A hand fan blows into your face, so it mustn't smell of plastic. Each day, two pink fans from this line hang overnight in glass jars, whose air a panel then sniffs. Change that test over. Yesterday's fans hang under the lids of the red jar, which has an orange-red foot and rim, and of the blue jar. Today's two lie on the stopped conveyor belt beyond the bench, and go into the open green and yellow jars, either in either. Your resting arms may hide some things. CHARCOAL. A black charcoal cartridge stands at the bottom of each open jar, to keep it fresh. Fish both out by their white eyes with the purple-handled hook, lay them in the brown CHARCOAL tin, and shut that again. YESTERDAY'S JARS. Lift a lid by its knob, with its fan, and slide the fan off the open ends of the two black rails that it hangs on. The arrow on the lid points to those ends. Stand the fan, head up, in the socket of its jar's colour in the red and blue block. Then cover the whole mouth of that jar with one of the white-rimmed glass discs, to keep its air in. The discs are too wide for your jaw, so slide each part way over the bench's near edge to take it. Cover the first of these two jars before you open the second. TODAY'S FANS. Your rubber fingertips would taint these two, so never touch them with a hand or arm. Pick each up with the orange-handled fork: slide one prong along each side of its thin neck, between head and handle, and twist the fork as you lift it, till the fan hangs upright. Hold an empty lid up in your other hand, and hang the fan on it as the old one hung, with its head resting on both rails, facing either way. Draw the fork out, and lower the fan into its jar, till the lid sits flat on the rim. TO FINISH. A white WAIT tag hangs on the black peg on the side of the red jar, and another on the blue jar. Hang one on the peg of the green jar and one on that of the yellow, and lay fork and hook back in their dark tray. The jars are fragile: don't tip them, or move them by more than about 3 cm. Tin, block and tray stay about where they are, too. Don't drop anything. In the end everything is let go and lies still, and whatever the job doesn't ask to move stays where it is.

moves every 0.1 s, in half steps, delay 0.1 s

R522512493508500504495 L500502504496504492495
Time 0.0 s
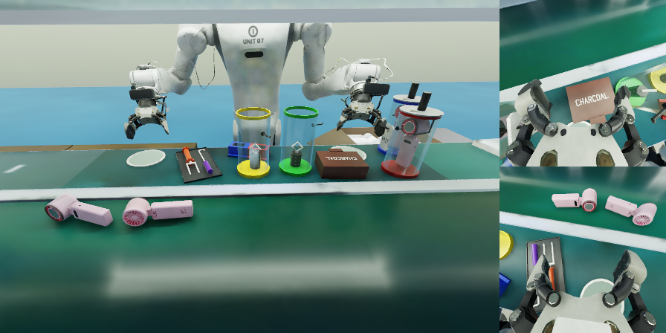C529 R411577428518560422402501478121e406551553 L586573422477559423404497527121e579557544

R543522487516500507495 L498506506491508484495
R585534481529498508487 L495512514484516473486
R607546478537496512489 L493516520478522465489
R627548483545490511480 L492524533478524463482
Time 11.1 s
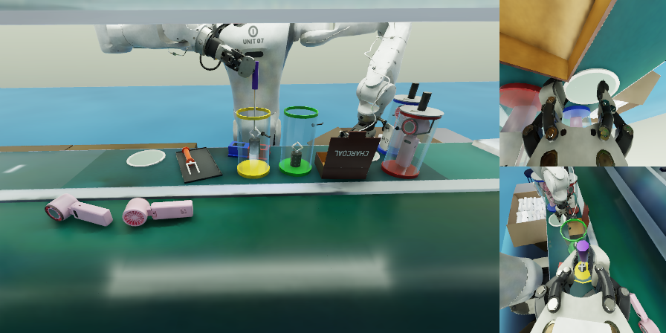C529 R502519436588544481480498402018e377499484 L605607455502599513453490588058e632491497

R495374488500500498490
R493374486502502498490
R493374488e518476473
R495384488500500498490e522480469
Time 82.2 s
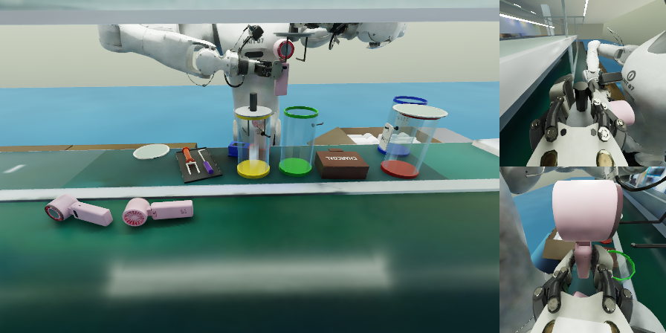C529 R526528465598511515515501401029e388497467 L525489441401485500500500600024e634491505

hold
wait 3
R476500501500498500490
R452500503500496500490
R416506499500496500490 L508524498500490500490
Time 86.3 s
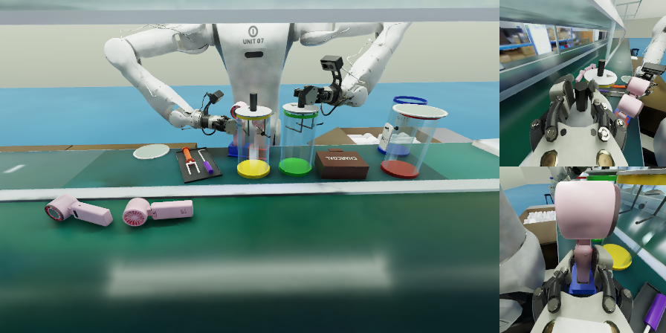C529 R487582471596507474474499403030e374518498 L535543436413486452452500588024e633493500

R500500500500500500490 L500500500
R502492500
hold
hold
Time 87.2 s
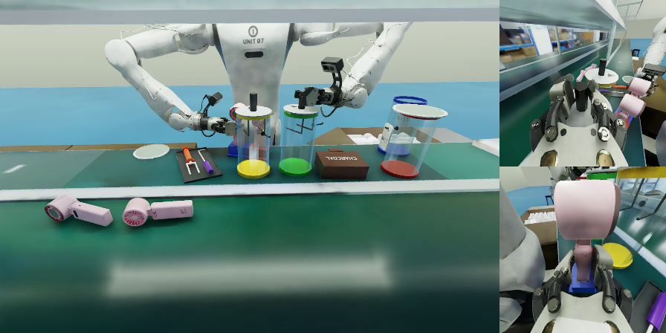C529 R486583471596504474474500403029e375519497 L536544436414485452451500587024e632493498

R500508500 L502502498500500498527
R500510500 L502502498500500498523
R498510500 L502498500500500500507e498492492
R498506500 L500500500e497492490
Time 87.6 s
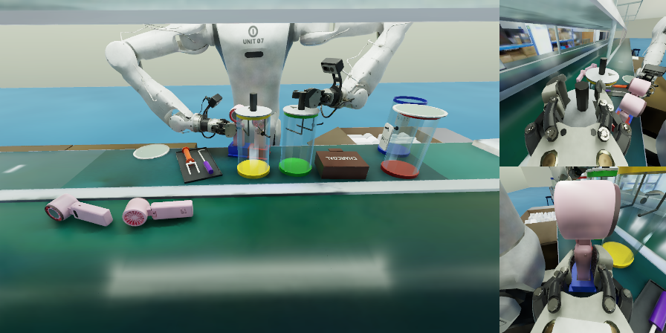C529 R486585471597504474474500403029e375520496 L536544436414485451451500587050e632493496

hold
hold
hold
hold
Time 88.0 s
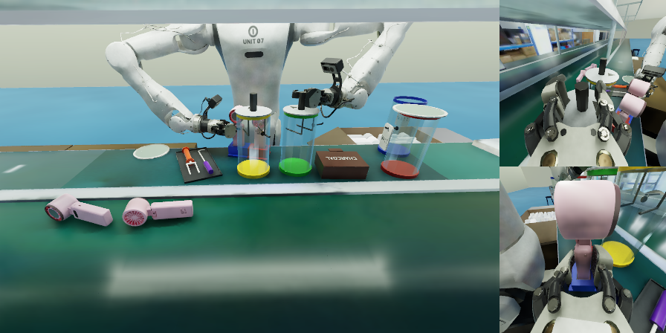C529 R486585471596504474474500403029e375521496 L536544436414485452451500587050e632492497

R500508500 L514502507
R500516500 L527504514
R500514500 L523504509
R500512500 L520502507
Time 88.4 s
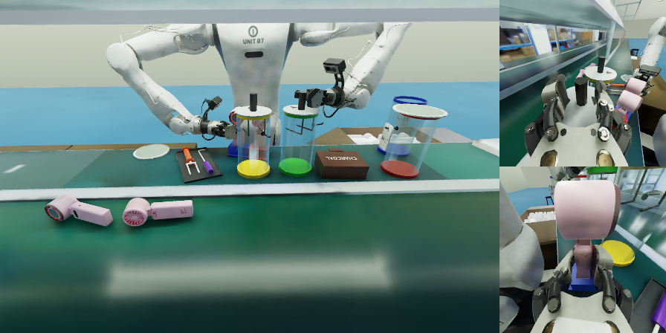C529 R486587471596504474474500403029e376522495 L539544437414485452451500587050e633493502

R500510500 L519502511
R500510500 L520504507
R500506500500500500521 L516502505
R500502500500500500521 L514502505
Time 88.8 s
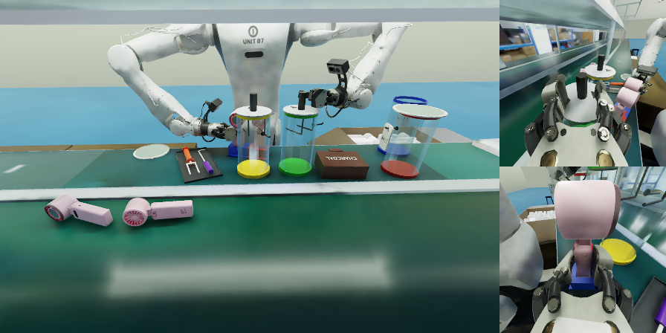C529 R486589471596503474474500403038e377523494 L543545440414485452451500587050e634496509

R500500500500500500519 L512500503
R500502502500500500505 L510500501
L508500504
L508500504
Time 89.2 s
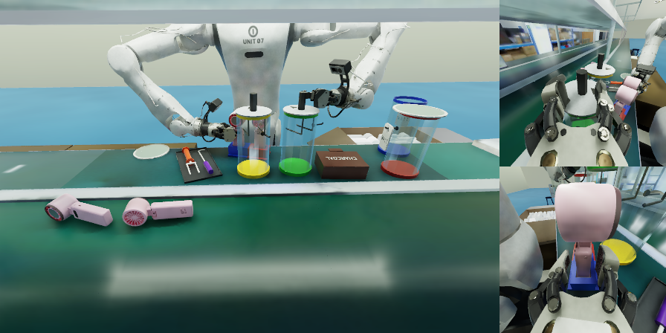C529 R486588471596503474474500403049e377523494 L545545440414485452451500587050e634497514

L510500503
L506502502
hold
hold
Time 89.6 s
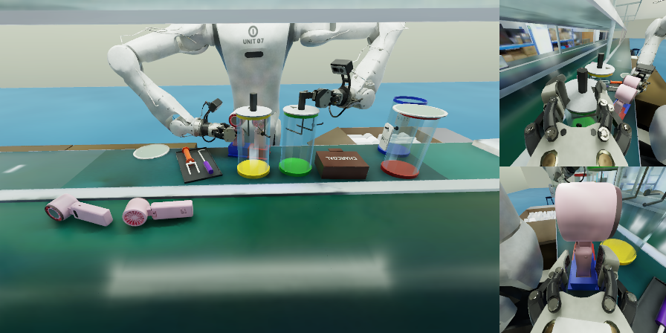C529 R486589471596503474474500403049e376523494 L546545441414485452451500587050e634498516

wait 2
R476500505
R453498513
R425498520498504504500
R411496525496508508500
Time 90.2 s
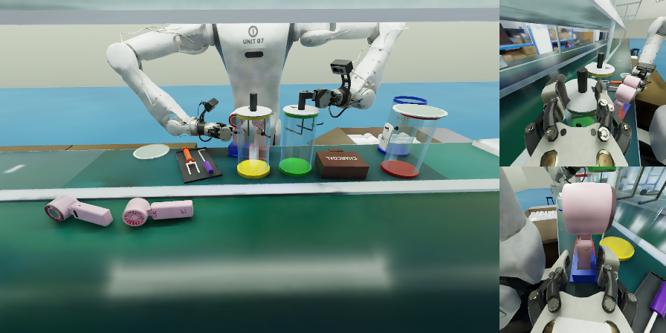C529 R478588473596503473474499404049e374518500 L546546441414485452451500587050e634498516

R413496527491518521500
R423494527486526529500
R422494531480532533496
R414500535478534537500
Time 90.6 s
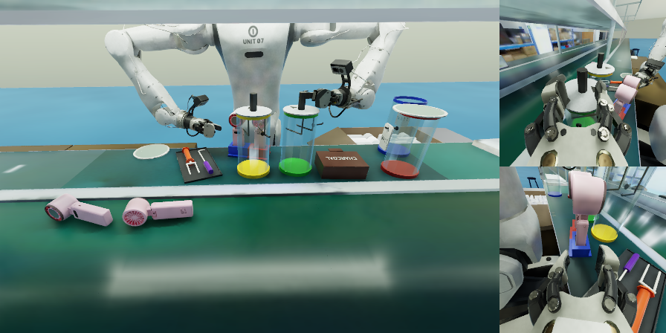C529 R461588479589517457460481410049e370507517 L546546441414485452451500587050e634498516

R408508539478536539495
R408512539476534539500
R410518541478532539495e503472512
R412520543478532539500e497494488
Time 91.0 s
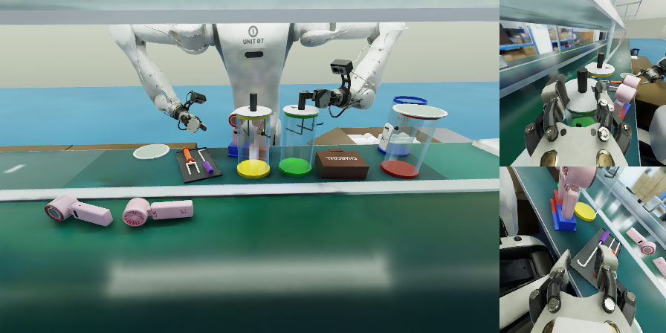C529 R441590485567529432449452429044e370498530 L546546441414485452451500587050e634498516

R417526547478528541500
R419530547478528541500
R416528535474530540500
R411528527466534542500e598526709
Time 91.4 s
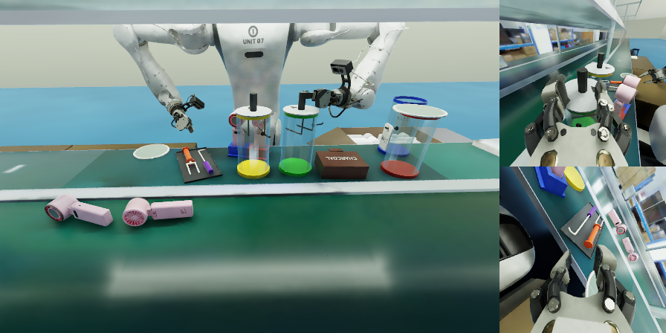C529 R425594495545534417456428446042e376499543 L546546441414485452451500587050e634498516

R411534523465536544493e628550695
R411536519466534542493
R413538515468532542494
R415542513468530542500e673618584
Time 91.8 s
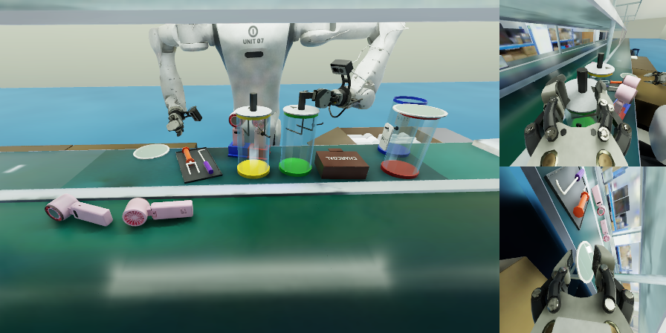C529 R408601500518522404473408473035e401511572 L546546441414485452451500587050e634498516

R418542503470530540500e669634544
R418542497472530536500
R437534492478522527500
R451528491483516519500e576598457
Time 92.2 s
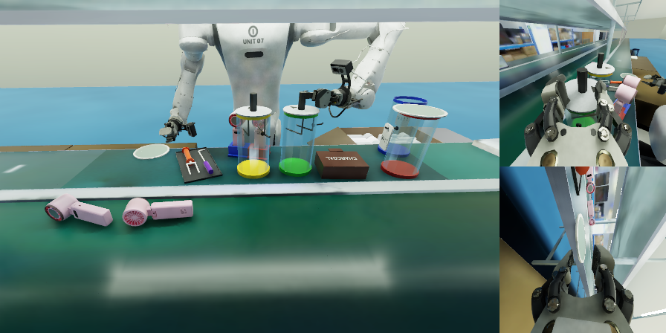C529 R395609502499506400494400494034e426532578 L546546441414485452451500587050e634498516

R467518492489510513500
R474512494492510508500
R488504495496504504500e519524485
R496502496
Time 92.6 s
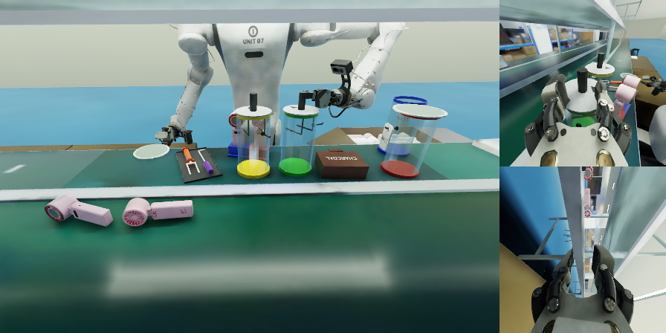C529 R390612501494501400500400499034e434543573 L546546441414485452451500587050e634498516

hold
hold
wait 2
R501498484
R500498468
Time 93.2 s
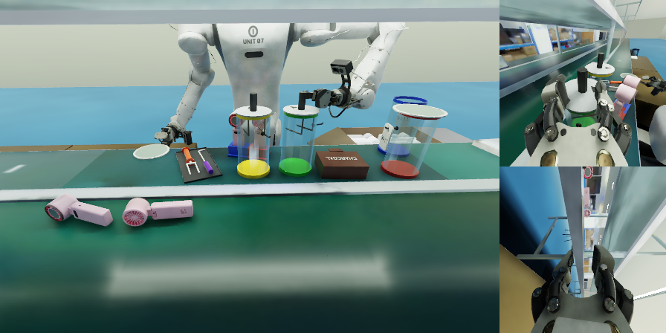C529 R390612500493501400500400499034e436545572 L546546441414485452451500587050e634498516

R500496464e527520486
R500496466498502500500e535524480
R494494474
R497494480
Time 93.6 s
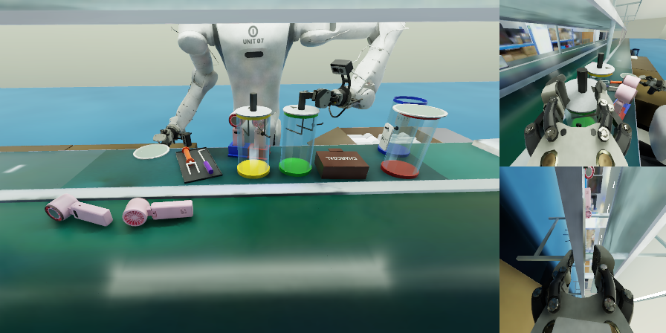C529 R390612494492500400500400500034e439548570 L546546441414485452451500587050e634498516

R499498490498500500466
R500498494498500500466e511510489
R500500498500500500479e512510491
hold
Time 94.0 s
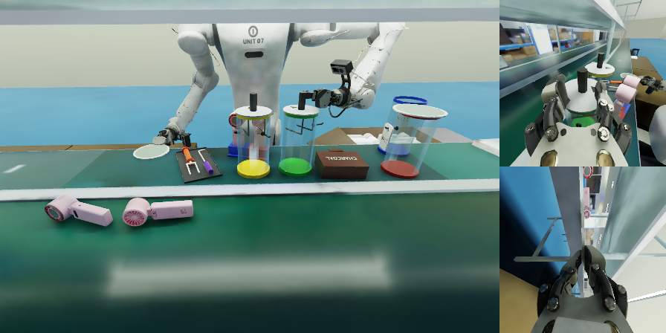C529 R390612492493500400500400500004e441549569 L546546441414485452451500587050e634498516

hold
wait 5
R500474500 L496490500490500495500
R500448500 L492480500481500491500
R517426491500490500497 L482462499467502486500
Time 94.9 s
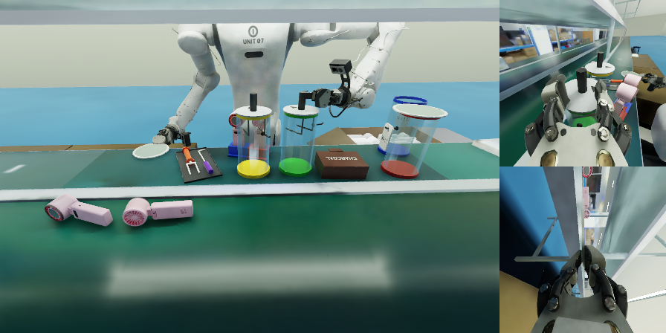C529 R390607492492500400500400500004e443546571 L545544441413485453451507587050e634499517

R537418480500480500497e528464526 L474454498457502481500
R566410462500466498497e518462527 L464448498451504479494
R581404449500458496497 L456448501447504479494
R593402444500452496497 L448448501445506479493
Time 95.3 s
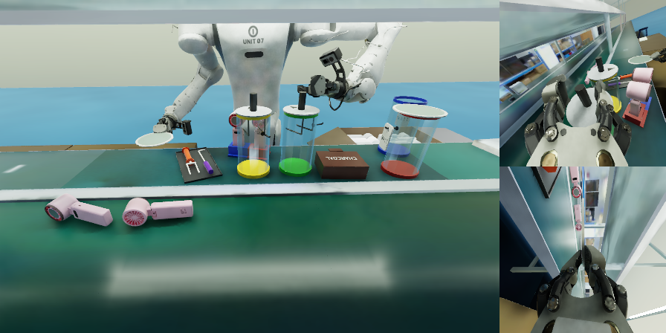C529 R401590485513501401497400499004e445539577 L538536441410484460457543579046e634499518

R597402444500450496497 L440452504447508479500
R597400444500450498497 L436454504447510479495
R597400442498450498497e427458518 L434456506447510481500
R599400444498450498497e412466509 L434458506447512479495
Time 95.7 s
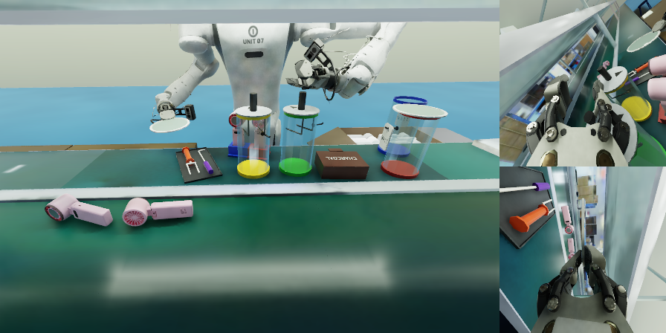C529 R420571473545500411495400497004e436532580 L526527441406485470469576558040e634495508

R601402446498450498497 L436462506449514479500
R599402446496450500497 L442462501449514479495
R595400444494450500497 L446468501449514479500
R595398444492450502497e370512438 L460472500451514481500
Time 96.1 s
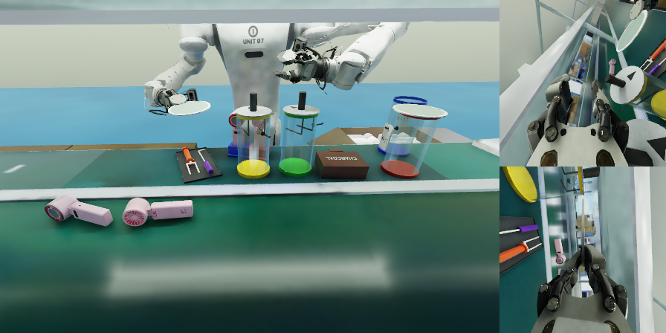C529 R439552462573500432494400495004e417530576 L515521441402491483487595528035e632487496

R595398444492450502497e357512412 L470476500457514482500
R597400448494448504497 L484484493467510488500e486470475
R597400446492448504497 L490488495475508491500e489476481
R589404451490452505497 L494496496484504493500
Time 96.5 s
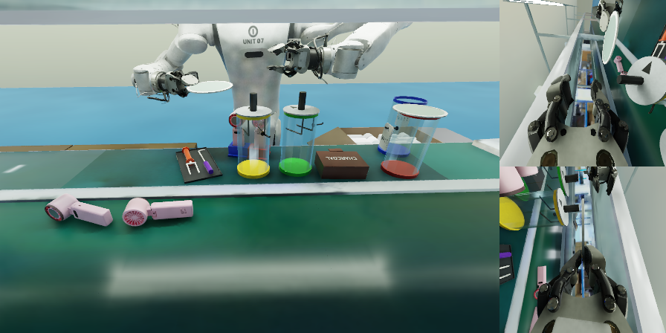C529 R458533451592499460497400496004e392530555 L511517441400498493497600505035e629482490

R581412453490456505497e381436317 L496496498490502495500
R560436464492468504497e409408347 L498496498494502498500
R545458475496476506497
R527474482498484502497
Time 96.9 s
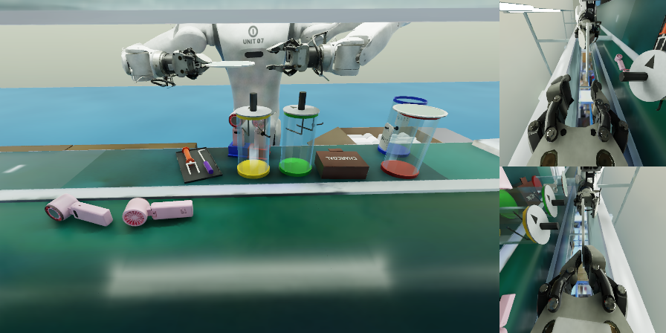C529 R471519444599499483499400499004e373520527 L510517441400499494499600500035e628480489

R517482485496488502497
R508492492
R502498496
hold
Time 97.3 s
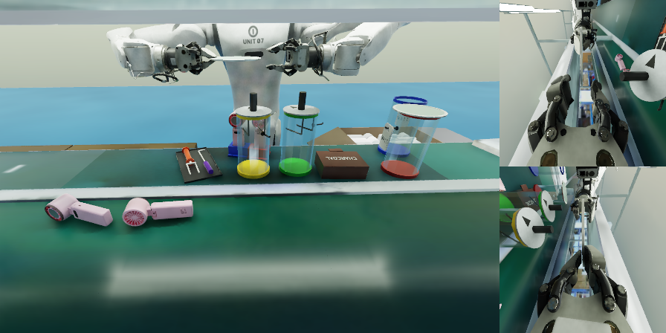C529 R474517442599500489500400501004e370509517 L510517441400499494499600500035e628480488

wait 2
L484500499
L468500498
L462500500
L466500502
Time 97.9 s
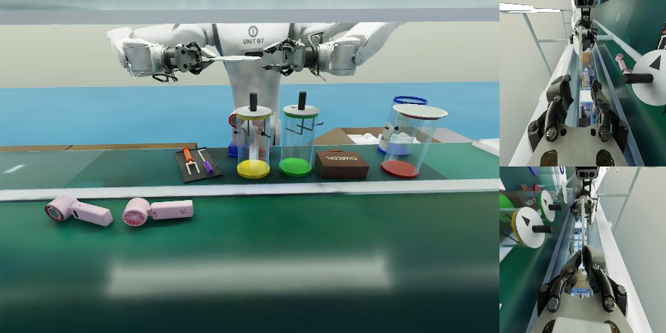C529 R473516442599500489500400501004e370509517 L505517440400499494499600499035e625478483

L474500502
L480500501
L488500501500500500466
L496498502500500500466
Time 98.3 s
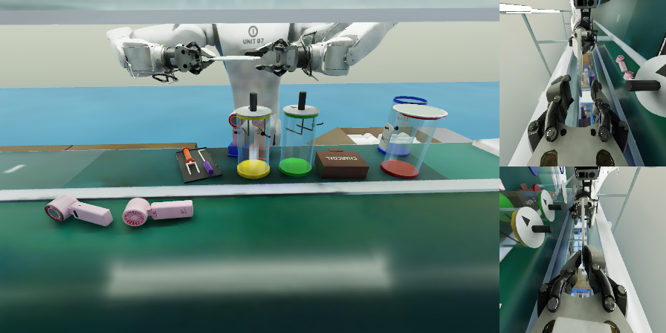C529 R473516442599500489500400501004e370509517 L501517440400500494500600499022e623476480

L500498502500500500479
hold
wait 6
R500502500500500500525
R500502500500500500525
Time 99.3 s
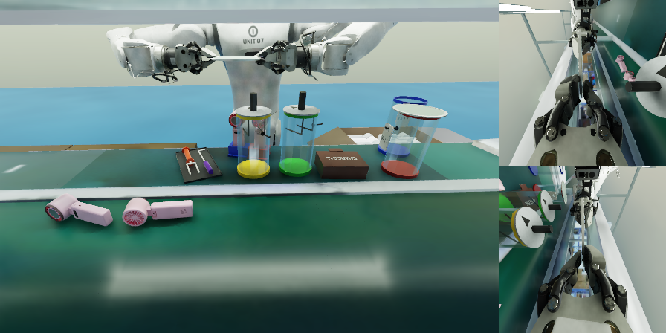C529 R473516442599500489500400501008e370509517 L501517441400500494500600499004e623476479

R500502500502500500519
hold
hold
hold
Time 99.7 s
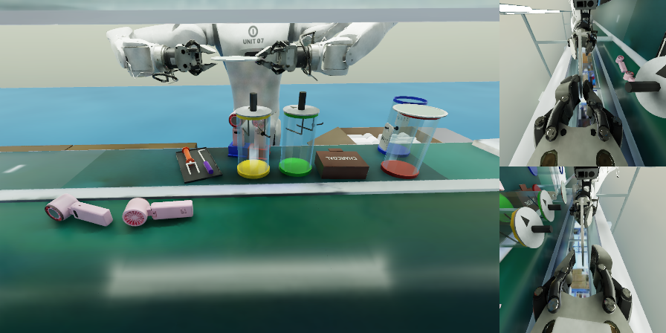C529 R473516442599500489500400501027e370511519 L501517441400500494500600499004e623476480

hold
R474500504
R448500507
R438502504502508496500 L524502499
R442512503508510494500 L548504499500498500497
R458534506519518487500e526540567 L584518491502482502497
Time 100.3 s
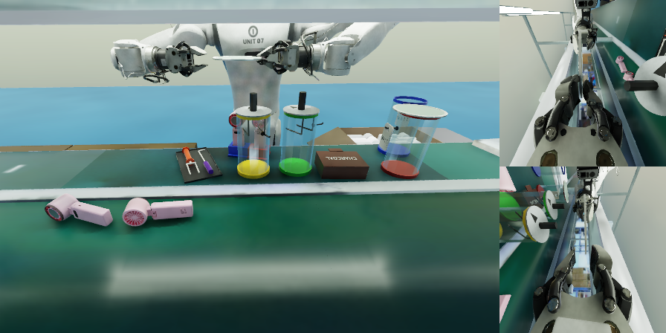C529 R463518443599499486499400497027e374522528 L506517441400500494500600499004e626481488

R470554506529526484500e531530578 L607526488504470502497
R477572513539530480505 L624528495508464504497
R477578513543532477505 L630522498506460508497
R475582514545534475505 L636516502505456510497e441650730
